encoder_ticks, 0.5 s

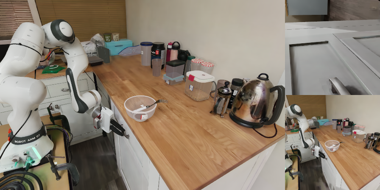R joints 56 45 -28 -139 -81 125 -39, 415 -43 -159, 43 -85 -31, -3 33 -94, 44. Camera 184 -720 484, 43 77 -48, 87 -49 0
2688,2564,1731,465,1121,3474,1610,44

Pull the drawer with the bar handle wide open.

2688,2561,1732,464,1122,3473,1605,20
